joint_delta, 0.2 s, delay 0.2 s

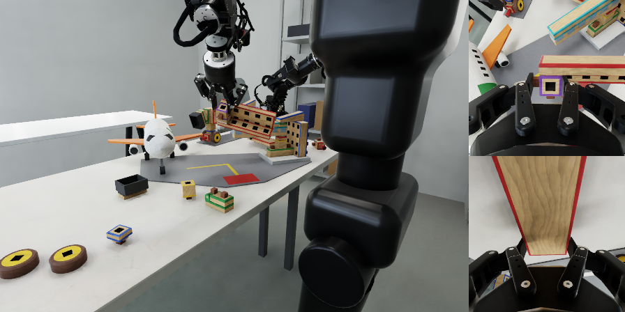R joints 62 -16 0 29 127 -23 26, 533 -360 32, 46 -18 -87, 36 93 0, 64. L joints -117 21 49 -110 70 4 11, 369 46 211, 41 -49 -77, -89 -39 -23, 42. Camera -131 587 296, 62 -73 -29, -77 -64 0

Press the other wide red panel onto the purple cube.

R534392475743437570552460 L541533468506397513492458
